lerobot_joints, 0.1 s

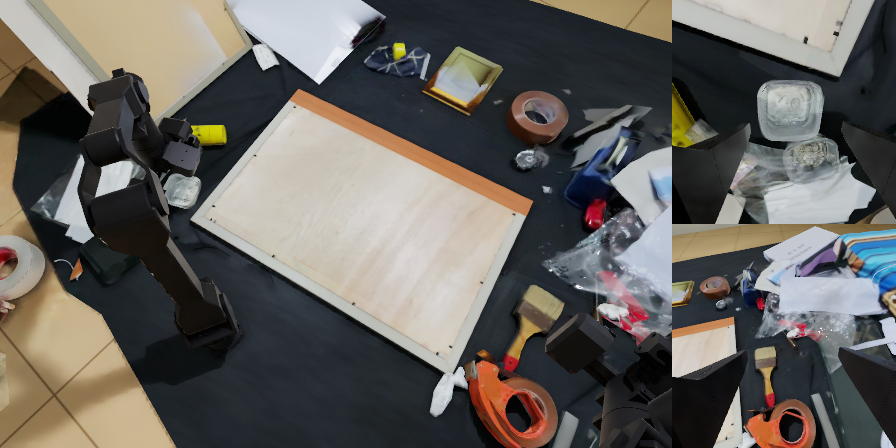R joints 0 70 74 -43 0 0, 355 -230 289, 78 0 -62, 1 -100 0, 86. L joints 68 103 75 -63 0 125, 122 529 67, -1 -1 -100, -84 -54 2, 86. Camera 50 -28 822, 29 30 -91, 72 -70 0
{"right_j1.pos": 0.1, "right_j2.pos": 69.7, "right_j3.pos": 74.4, "right_j4.pos": -43.3, "right_j5.pos": -0.2, "right_j6.pos": -0.5, "right_grip.pos": 100, "left_j1.pos": 67.5, "left_j2.pos": 103.4, "left_j3.pos": 75.4, "left_j4.pos": -62.8, "left_j5.pos": -0.4, "left_j6.pos": 124.6, "left_grip.pos": 100}

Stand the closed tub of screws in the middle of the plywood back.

{"right_j1.pos": 0.1, "right_j2.pos": 69.7, "right_j3.pos": 74.4, "right_j4.pos": -43.3, "right_j5.pos": -0.2, "right_j6.pos": -0.5, "right_grip.pos": 100, "left_j1.pos": 67.0, "left_j2.pos": 105.0, "left_j3.pos": 73.0, "left_j4.pos": -58.8, "left_j5.pos": -0.4, "left_j6.pos": 126.4, "left_grip.pos": 100}
